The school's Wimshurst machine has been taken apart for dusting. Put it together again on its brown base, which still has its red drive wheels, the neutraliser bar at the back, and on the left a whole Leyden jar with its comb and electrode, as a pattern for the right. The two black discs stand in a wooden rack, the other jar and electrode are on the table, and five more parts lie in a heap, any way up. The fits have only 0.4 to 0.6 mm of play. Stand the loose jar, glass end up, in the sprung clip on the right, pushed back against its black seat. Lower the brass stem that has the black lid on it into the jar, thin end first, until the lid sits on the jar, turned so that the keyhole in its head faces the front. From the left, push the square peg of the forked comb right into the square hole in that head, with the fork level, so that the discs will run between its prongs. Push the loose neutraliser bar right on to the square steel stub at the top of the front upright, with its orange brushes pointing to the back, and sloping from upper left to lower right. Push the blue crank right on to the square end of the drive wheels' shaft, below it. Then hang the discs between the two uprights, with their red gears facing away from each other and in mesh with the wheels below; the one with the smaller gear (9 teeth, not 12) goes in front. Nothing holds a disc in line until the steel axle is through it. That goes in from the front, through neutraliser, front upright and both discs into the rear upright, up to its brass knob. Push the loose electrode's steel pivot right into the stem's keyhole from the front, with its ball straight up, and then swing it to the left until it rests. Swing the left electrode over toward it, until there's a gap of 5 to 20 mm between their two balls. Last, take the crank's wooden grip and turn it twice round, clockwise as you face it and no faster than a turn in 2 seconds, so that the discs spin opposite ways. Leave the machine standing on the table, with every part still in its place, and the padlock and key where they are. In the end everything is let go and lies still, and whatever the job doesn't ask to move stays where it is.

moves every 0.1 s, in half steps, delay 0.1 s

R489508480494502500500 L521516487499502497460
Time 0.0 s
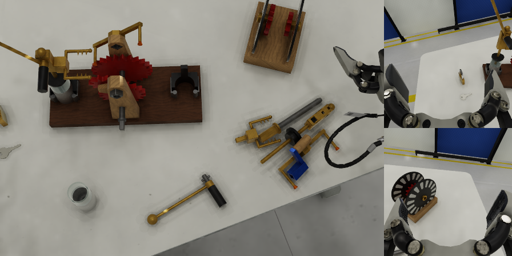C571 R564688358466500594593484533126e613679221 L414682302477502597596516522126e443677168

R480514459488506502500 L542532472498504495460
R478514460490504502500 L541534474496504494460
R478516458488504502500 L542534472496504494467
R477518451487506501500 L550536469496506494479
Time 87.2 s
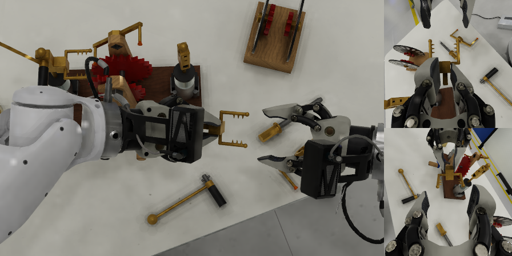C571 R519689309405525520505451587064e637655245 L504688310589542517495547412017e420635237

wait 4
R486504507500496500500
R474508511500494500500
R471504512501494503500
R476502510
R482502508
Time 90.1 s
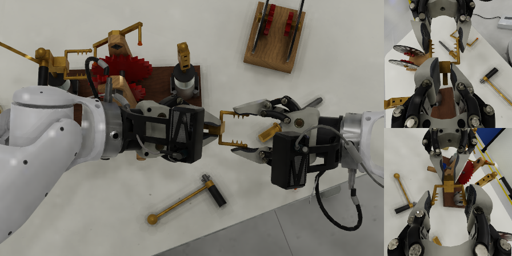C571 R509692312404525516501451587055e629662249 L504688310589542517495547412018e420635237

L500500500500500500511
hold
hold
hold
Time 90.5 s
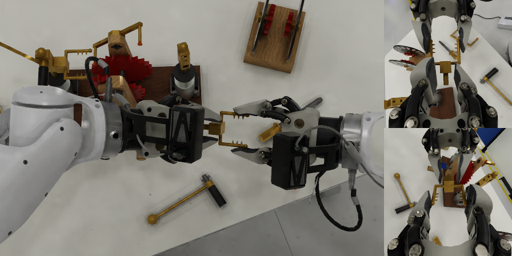C571 R509692312404525515501451587055e629662249 L504688310589542517495547412029e420635236

L472490495
L446478490
R497500503498508504490 L428482485496488494500
R493502506497516507490 L428492476495480487500
R492504503494516508490 L437502474495482487500
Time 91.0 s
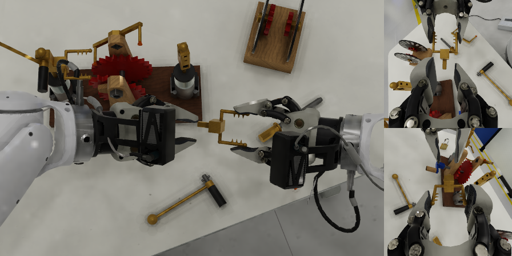C571 R509692313405524519505451587055e629663248 L494684308590539521501546411029e414633231

R490506504495520513490 L439508470492480484500
R488506508494528515490 L438506466491476479500
R491508501494520510490 L452512474493482486500
R491506501495520511490 L452512474493482486500
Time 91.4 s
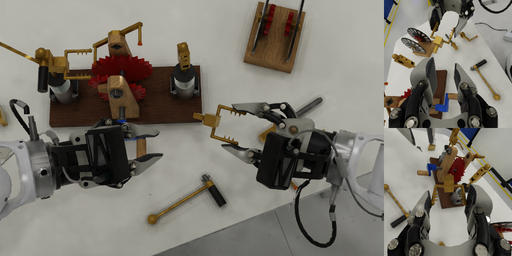C571 R507693315407517533523456587055e627667242 L482685302590529533519541411029e407635218

R492506510495528513490 L446506469491476479500
R489508500494520510490 L452514474491482485500
R489506500495520511490 L453512472493482486500
R491506507494528515490 L445506471493476480500
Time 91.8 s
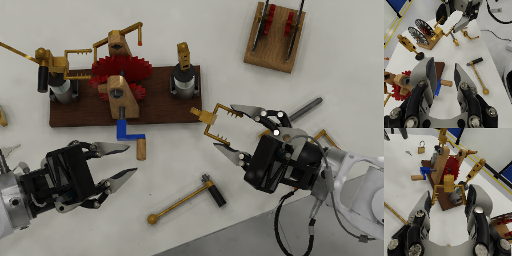C571 R505694316412512545538460584055e624671237 L474686297588522542533535412029e404635210

R489508500494520510490 L453512472493482486500
R489508500494520510490 L453512472493482486500
R491508507494528515490 L444508468491476479500e493504445
R489510500494518510490 L453514472491482485500e495504455
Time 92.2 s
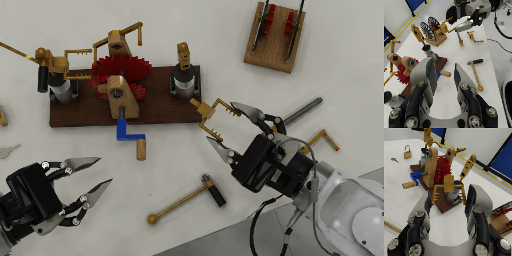C571 R503694319422505562557468575055e617676231 L464686292582511556552525418029e401635200

R488512502494518510490 L455514473493482486500
R492508510495528513490 L445506471493476480500
R489510500495520511490 L455512473493482486500
R489510500494520510490 L456514471491482485500
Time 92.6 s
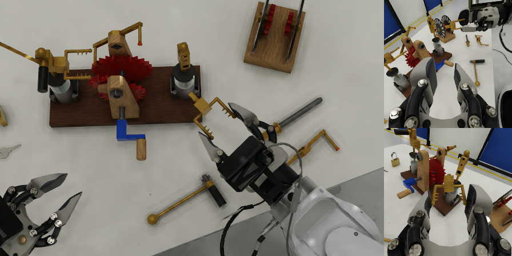C571 R501695320432501573571475566055e609681225 L455688287574504567566515426029e400634191

R492510508493528512490 L446508469491476479500
R488510502494520510490 L456514471493482486500
R488512502495522513490 L465514475494486489500
R491510507494528515490 L464508478495484487500
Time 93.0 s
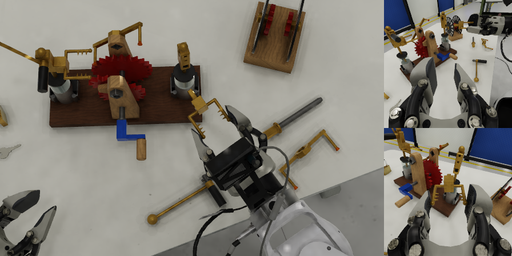C571 R500696322445499584583484554055e600684220 L446688282565499576576504436029e400633186

R487510499494518510490 L474510480495490491500
R489508506495520511490 L492508488
R490510513494530515490 L499504497
R484506517495520511490 L499504497
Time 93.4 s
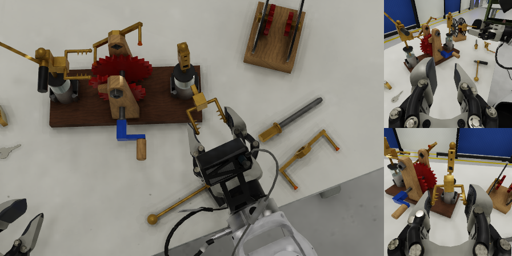C571 R499697324461498592592493539055e590685217 L442689279560497580580499440029e400632184

R486502518498508504490 L499504497
R494500519 L499504497
R495498517499504502490
R496500516
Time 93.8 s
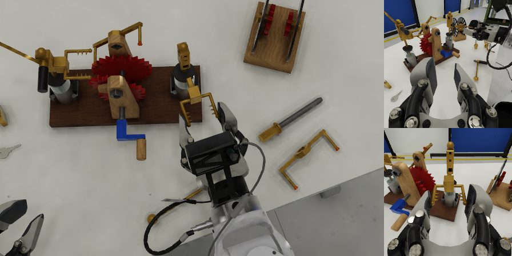C571 R497698327467498594594497533055e582686218 L442689279560498580580499440029e400632184

R496500516
R498500516499504502490
R497500512e485500500
R500500504
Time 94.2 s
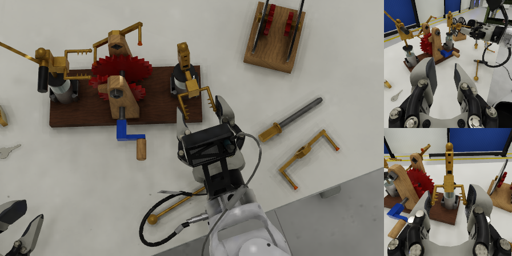C571 R496698330469498595595498531055e580686219 L442689279560498580580499440029e400632184

R501500503
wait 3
R499500502
R498498504500498500490
R498498506
